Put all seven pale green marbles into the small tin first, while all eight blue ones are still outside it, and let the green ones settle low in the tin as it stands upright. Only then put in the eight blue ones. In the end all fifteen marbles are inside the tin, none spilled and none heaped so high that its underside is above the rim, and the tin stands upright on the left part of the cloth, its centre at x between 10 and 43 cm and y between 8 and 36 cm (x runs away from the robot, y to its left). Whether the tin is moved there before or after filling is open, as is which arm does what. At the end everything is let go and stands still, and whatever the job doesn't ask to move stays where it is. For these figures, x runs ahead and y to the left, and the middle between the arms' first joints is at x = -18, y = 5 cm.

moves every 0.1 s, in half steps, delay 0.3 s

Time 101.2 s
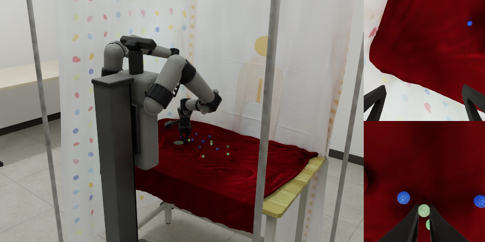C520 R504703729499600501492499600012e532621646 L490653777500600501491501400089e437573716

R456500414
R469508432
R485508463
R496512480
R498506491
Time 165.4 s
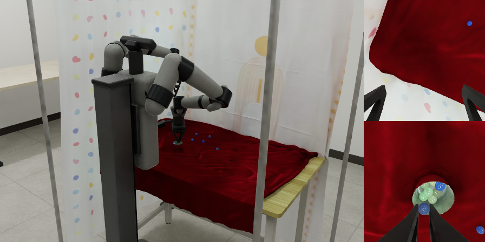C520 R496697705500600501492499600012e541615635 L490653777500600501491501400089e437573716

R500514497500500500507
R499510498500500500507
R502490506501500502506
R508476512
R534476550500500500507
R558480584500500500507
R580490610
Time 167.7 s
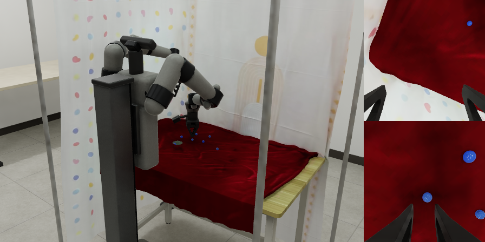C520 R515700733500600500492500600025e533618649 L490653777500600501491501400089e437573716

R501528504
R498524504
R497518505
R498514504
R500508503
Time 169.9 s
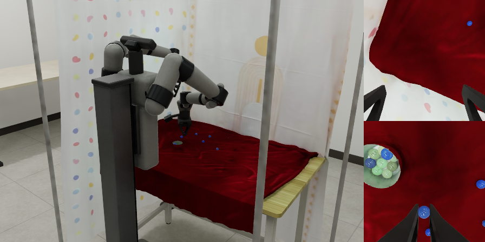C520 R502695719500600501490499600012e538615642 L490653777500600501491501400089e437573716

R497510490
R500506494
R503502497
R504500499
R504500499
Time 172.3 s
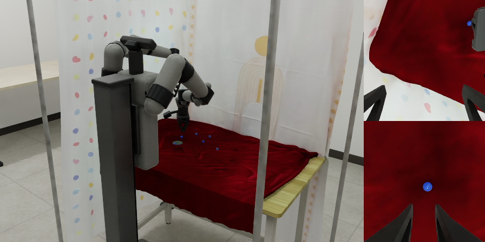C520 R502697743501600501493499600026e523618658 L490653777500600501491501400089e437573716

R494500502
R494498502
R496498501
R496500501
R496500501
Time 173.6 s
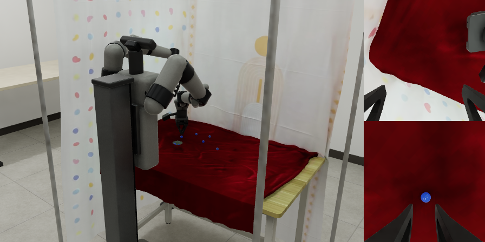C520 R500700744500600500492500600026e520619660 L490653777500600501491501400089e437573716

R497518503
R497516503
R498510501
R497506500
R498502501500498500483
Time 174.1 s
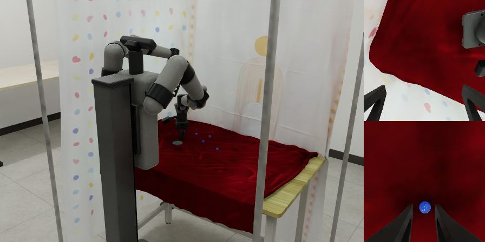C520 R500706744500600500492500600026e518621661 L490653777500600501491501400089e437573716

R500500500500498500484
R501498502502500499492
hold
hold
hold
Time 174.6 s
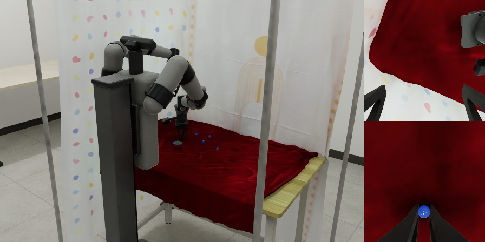C520 R500707744499600500492500600012e518622661 L490653777500600501491501400089e437573716

R500486500
R501470502
R498448479
R502430456
R499452415
R500480385
R497504366493502498500
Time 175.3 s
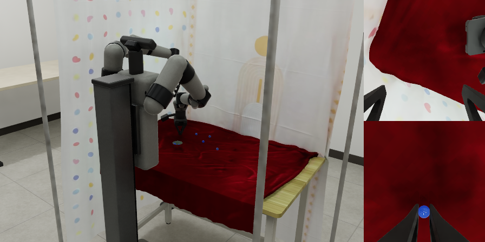C520 R497699743498600502491497600012e522620658 L490653777500600501491501400089e437573716

R498506371496504498500
R498502399
R497502416
R502510446
R504512468
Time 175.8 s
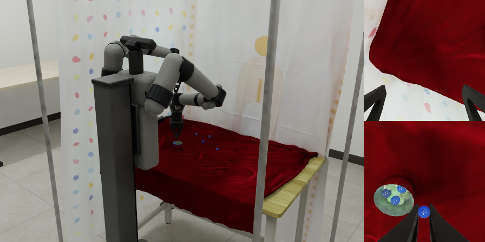C520 R493695715499600501491499600012e536616643 L490653777500600501491501400089e437573716

R507508489
R503504495
R503502497
hold
hold
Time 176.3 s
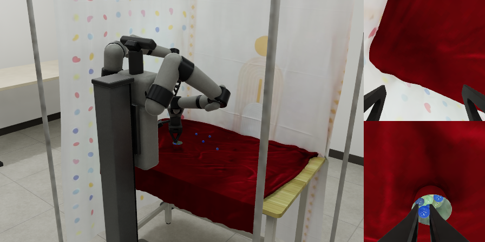C520 R492697705499600500492500600012e540615637 L490653777500600501491501400089e437573716

R504500499
hold
R503504500
R503506503
R501504502500498500508
R500504500500498500508
R505492503500500500506
R512482508
R546484527
R578486546
R609494557497502497507
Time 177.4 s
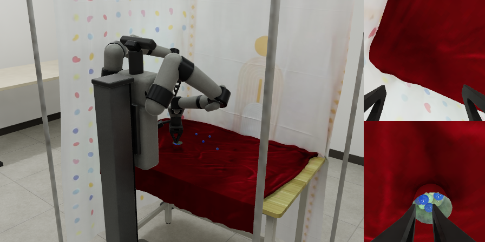C520 R493697706500600501492499600019e540615637 L490653777500600501491501400089e437573716

R613502553496500498507
R609502554
R602502555
R572514544
R546522532
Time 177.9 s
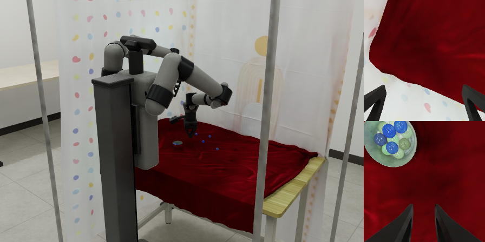C520 R515695719500600502492498600025e541613637 L490653777500600501491501400089e437573716

R512530511
R491530502
R490518498
R493508501
R494502502
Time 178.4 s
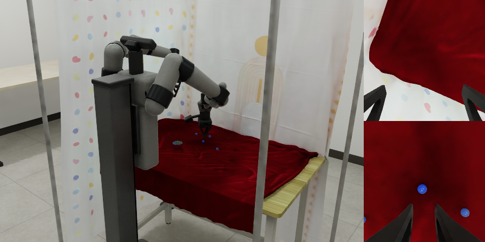C520 R531698728500600501493499600025e539614642 L490653777500600501491501400089e437573716

R496502501
R494502502
R496502501
R496502501
hold
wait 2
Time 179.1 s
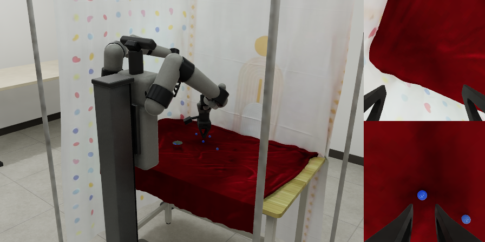C520 R530699728500600501492499600025e538615642 L490653777500600501491501400089e437573716

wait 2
R500510497
R499520496
R499526496
R499528496
R499522498
R497518500
R498510501
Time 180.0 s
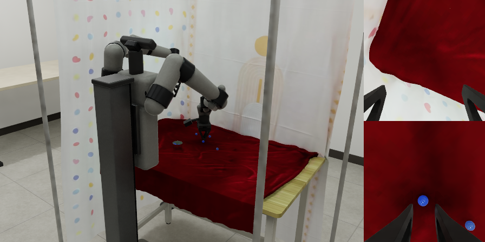C520 R530703727500600501492499600025e537617643 L490653777500600501491501400089e437573716

R497506500
R500502500500500500484
R500500500500500500484
R500500500500500500491
hold
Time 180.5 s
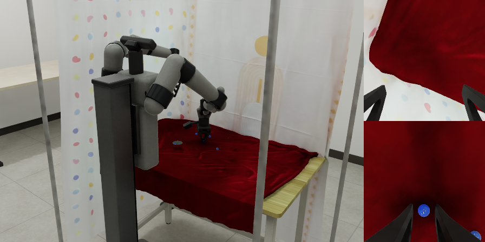C520 R530706727500600501492499600022e537619643 L490653777500600501491501400089e437573716

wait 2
R500486500
R500474500
R489444493
R483422483
R454436461
R426468440
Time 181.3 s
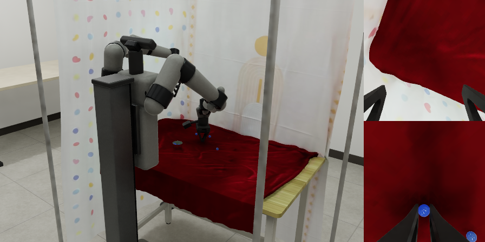C520 R528704727499600502491498600012e537618642 L490653777500600501491501400089e437573716

R405494425
R405500428
R426500447
R438504458
R462506474
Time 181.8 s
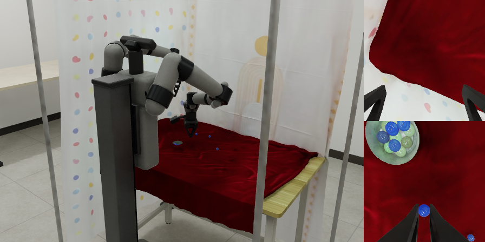C520 R510695716500600501491499600012e541612637 L490653777500600501491501400089e437573716

R480510486
R492506496
R494502500
hold
hold
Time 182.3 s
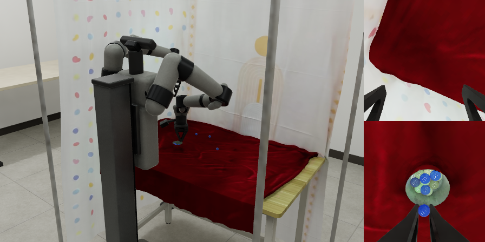C520 R499696708500600500492500600012e541613636 L490653777500600501491501400089e437573716

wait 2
R497506500
R494512500
R494510500498500501508
R499506498497500500508
R516492500499502498506
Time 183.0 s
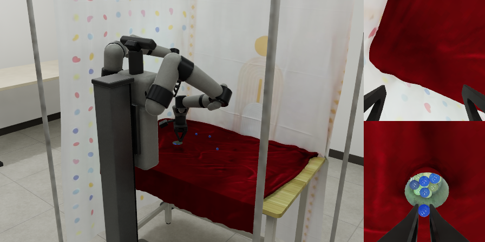C520 R498697708500600501491499600012e541614636 L490653777500600501491501400089e437573716

R524478498
R572480492
R617484490
R652494484499504496507
R659500481497504497507
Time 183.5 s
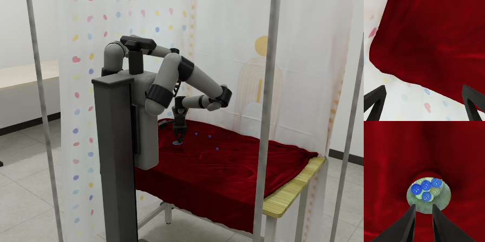C520 R499697707499600501491499600019e542613634 L490653777500600501491501400089e437573716

R656498480
R655496484
R622508486
R592520488
R545524494
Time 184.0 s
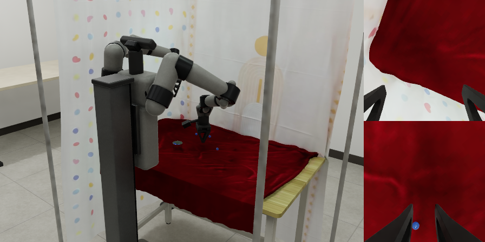C520 R531696704499600500490500600025e547607623 L490653777500600501491501400089e437573716

R509528495
R496514501
R497504503
R504498502
R504498499
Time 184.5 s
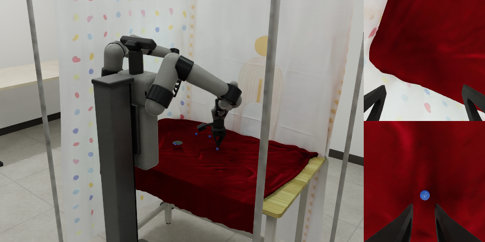C520 R547700702500600500493500600025e548607621 L490653777500600501491501400089e437573716

hold
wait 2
R503508500
R504518499
R503526497
R496528498
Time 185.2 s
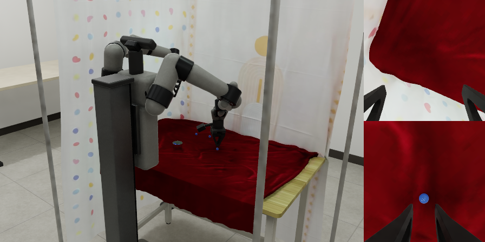C520 R547700702500600500492500600025e548608621 L490653777500600501491501400089e437573716

R494522502
R496518501
R497512503
R498508501
R498504501500500500484
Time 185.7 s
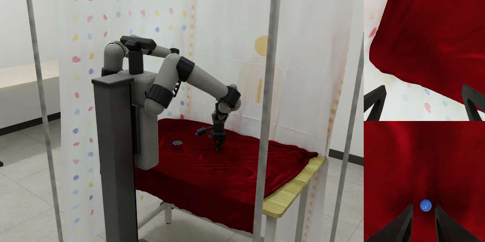C520 R548705702500600500492500600025e548610622 L490653777500600501491501400089e437573716

R497502503501500502484
R497502503501500502492
hold
hold
hold
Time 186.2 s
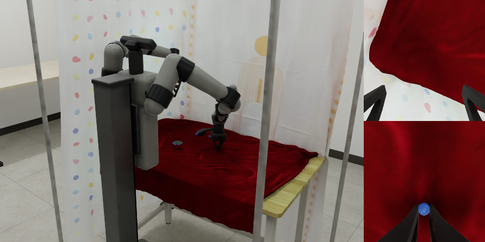C520 R548706702500600500492500600012e547611622 L490653777500600501491501400089e437573716

R499486498
R499472498
R480444504
R461422507
R422438516
R394472517
R371496515
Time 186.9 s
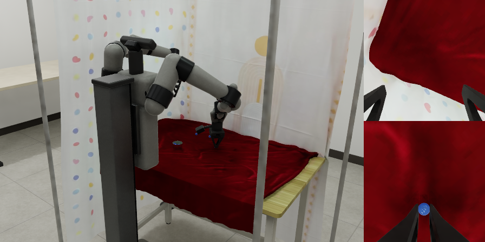C520 R544701703499600501492499600012e548610622 L490653777500600501491501400089e437573716

R361498518
R366496522
R368498517
R383502513
R398502513
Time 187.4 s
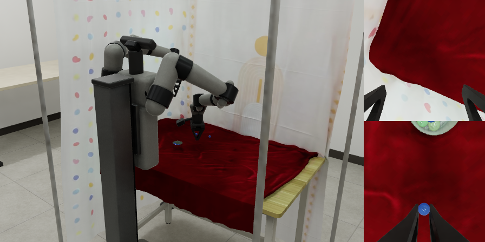C520 R518694708500600502493498600012e545609628 L490653777500600501491501400089e437573716

R437508506
R463514500
R489512496
R503508495
R505500496
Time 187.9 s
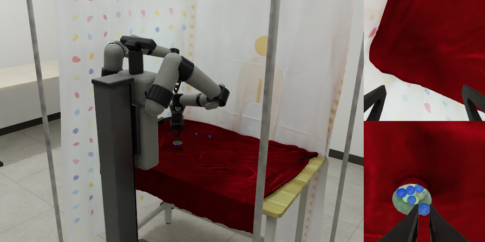C520 R493695712498600502491498600012e539615640 L490653777500600501491501400089e437573716

R506500495
R505500496
R505500496
R502500496
hold
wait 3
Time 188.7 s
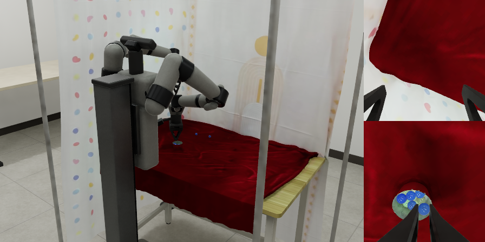C520 R493696712499600501492499600012e538616640 L490653777500600501491501400089e437573716

hold
R504506499
R509512498
R507510499500500500508
R506510498500500500508
R499494498500500500506
R499478498
R514450491 L506510495500512500460
R530424485 L515518490500522500460
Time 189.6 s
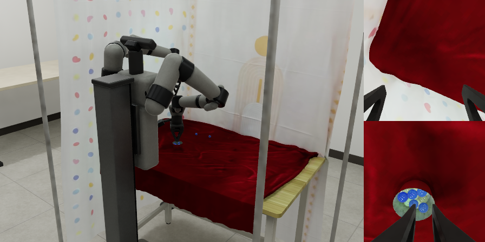C520 R494697711500600500492500600019e539615640 L490653777500600501491501400089e437573716

R573430462502504499500 L532542473498534501460
R606448442502508499500 L543562464498538501472
R627472421499514498500 L564588443498546501488
R627480421502518499500 L579600436498550501500
R624480424504520499500 L582604433498552501500
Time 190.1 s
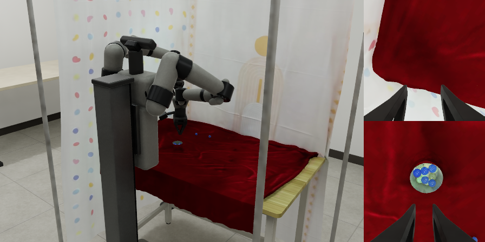C520 R501685705499600500492499600019e543607632 L495658775501600501475501403034e438575716

R624478427504522499500 L582606433500550500500
R624478424502524499500 L567602443500544500500
R623478422502526499500 L561598448498540501500
R620476425504526499500 L541582465500530500500
R621478424503526497500 L526570475500520500500
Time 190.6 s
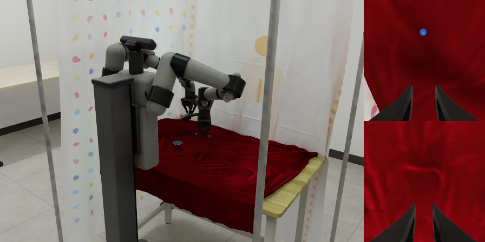C520 R531681684500600499508501600019e549594605 L513681760500600500437500422026e447587716

R623480425503526497500 L511548491500510500500
R626480422502528499500 L504532499
R612480428503526500500 L504514499
R600484436503524500500 L506504500
R575490449503520500500 L506498500
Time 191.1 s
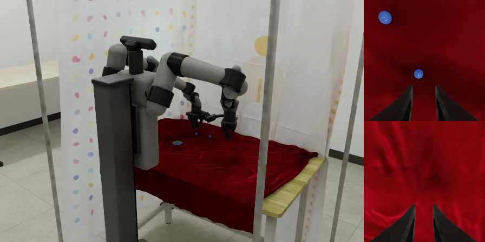C520 R560677665500600499529501596019e546584587 L520698753498600500423498436026e456598714

R560494460502518499500 L506500500
R537496476503514500500
R524496488503512500500 L504500499
R512500495503508500500
R504500502
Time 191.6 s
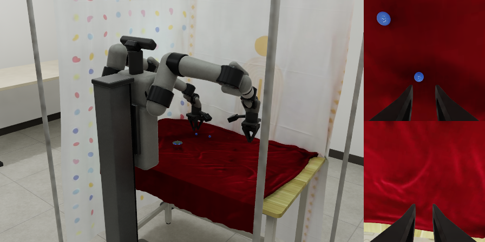C520 R580673651500600498546501589019e543580581 L520699753499600500423499436026e456599714

R504500505
R504500505
R504500505
R503500503
hold
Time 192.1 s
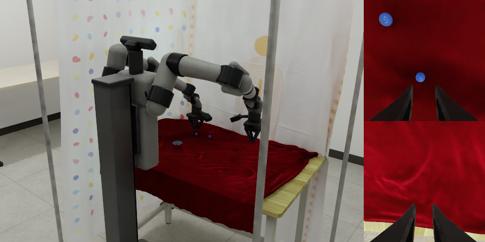C520 R582673650500600499549501587019e543580580 L520699753499600500423499436026e456599714

hold
hold
L501510504
L502522509
L504530505
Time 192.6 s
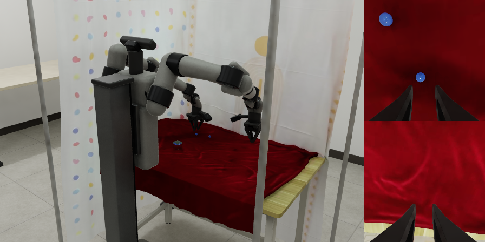C520 R582673651500600500550500587019e543580580 L520699753499600500423499436026e456600714

L503532497
L506526495
L505520496
L505512496
L503508497
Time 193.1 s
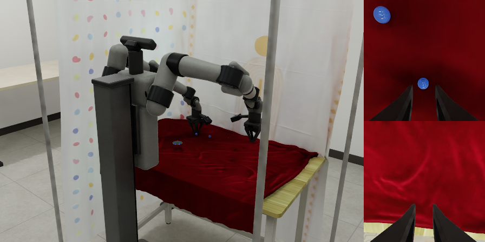C520 R582673650500600500550500587019e543580580 L520705755499600500423499436026e459604713

L504502499500500500483
L504500499500500500483
L504498499499500498492
hold
hold
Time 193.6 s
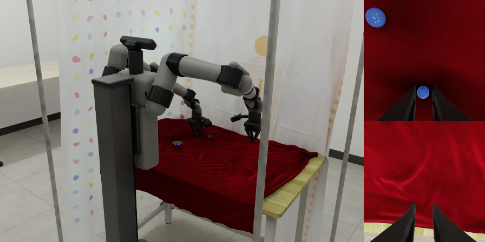C520 R582673650500600500550500587019e543580580 L521707755499600500423499436015e460606712

hold
L498486501
L500470500
L488446479
L473424468
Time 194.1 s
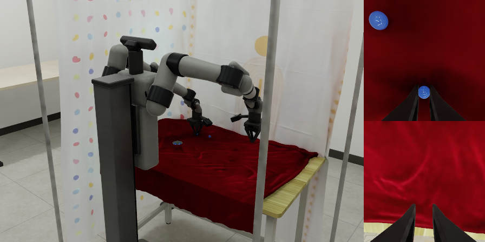C520 R582673650500600500550500587019e543580580 L521707754500600500423499436012e459605712

L451444442
L437470422
L429492403
L428498396
L431494403
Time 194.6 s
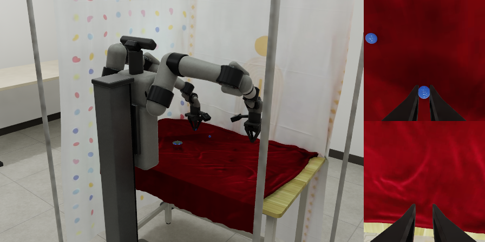C520 R582673650500600500550500587019e543580580 L517696742501600499422500437012e450593716

L435490408
L443498420
L449504430
L468508459
L478514480
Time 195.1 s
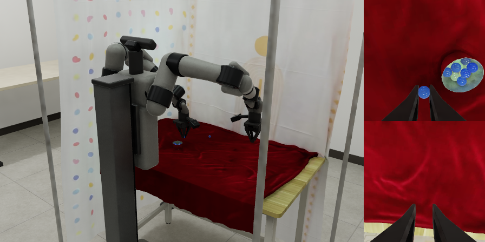C520 R582673650500600500550500587019e543580580 L501696715501600498422500437012e440586718

L488510492
L489506496
L493502501
L494500500
L494500500
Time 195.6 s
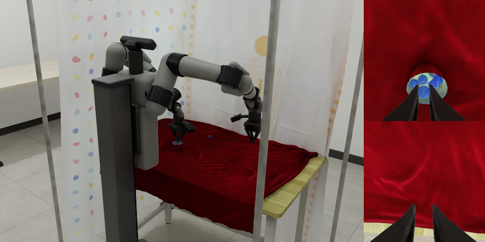C520 R582673650500600500550500587019e543580580 L496697707501600499423500437012e438586718

L494500500
L496500501
L496502501
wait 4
L495500504
L489502509
L492502506500500500508
L498502504500502500508
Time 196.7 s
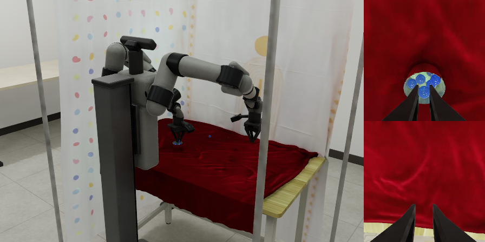C520 R582673650500600500550500587019e543580580 L495698707500600499423500436012e438586718

L514490504500502500506
L519480510
L550480534502502496500
L579486556505502493500
L603492570508502491507
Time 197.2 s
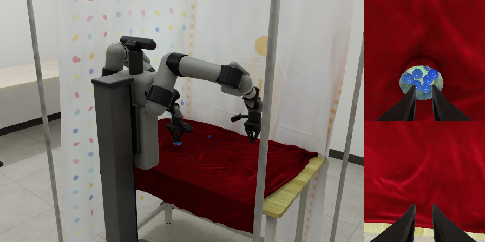C520 R582673650500600500550500587019e543580580 L493698709499600500424499435019e438586718

L605498566505504490507
L608504563505504490505
L607504564505504490500
L607504561505504490500
L604504558504504492500
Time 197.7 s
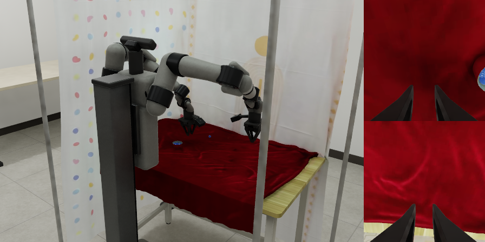C520 R582673650500600500550500587019e543580580 L513695727506600507424509435025e446588716

L583516540502504493500
L563526522500504494500
L534534500
L518530487
L508516488
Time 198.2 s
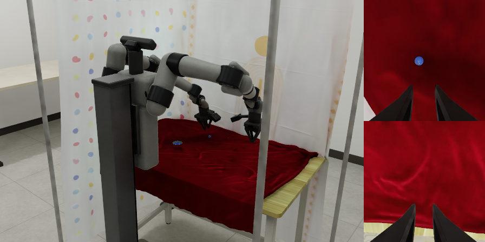C520 R582673650500600500550500587019e543580580 L536695746514598514425520437025e459597712

L508504488
L506500492
L506500492
L506500492
L505500490
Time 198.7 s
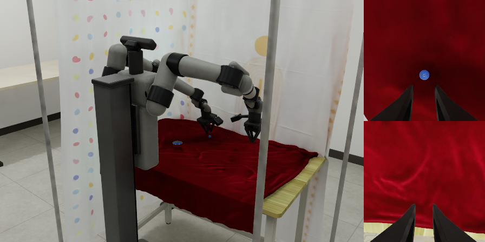C520 R582673650500600500550500587019e543580580 L538700746515598513425520437025e463602709

L505500493
L502500496
hold
hold
hold
L500510500
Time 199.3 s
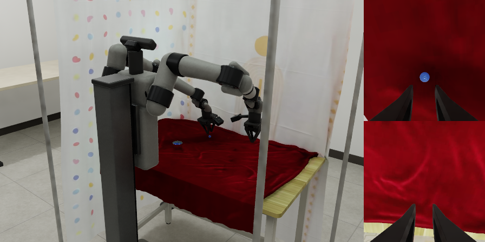C520 R582673650500600500550500587019e543580580 L539700745515598512424519437025e464602709

L501518502
L503524500
L503526500
L504520499
L504516499
L506510500
L503506500
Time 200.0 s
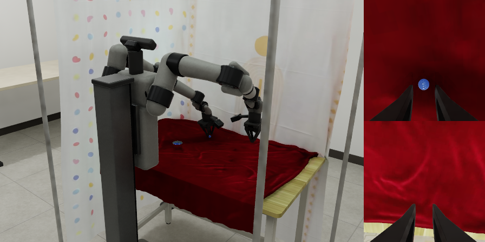C520 R582673650500600500550500587019e543580580 L539704746514598512424519437025e465605708

L501502502500500500484
L501500502500500500484
L501500502500500500491
hold
hold
